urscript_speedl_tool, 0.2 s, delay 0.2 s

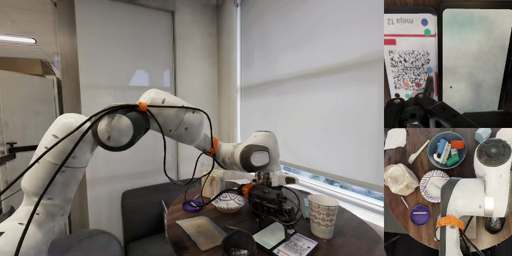R 270 402 600, 8 99 -12, -58 15 80, 88. Camera 411, 0 7 100, 100 2 0

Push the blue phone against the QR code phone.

speedl(in_tool([0.002, 0.001, -0.002, 0.00, 0.00, 0.00]), a=5)
rq_move(0)
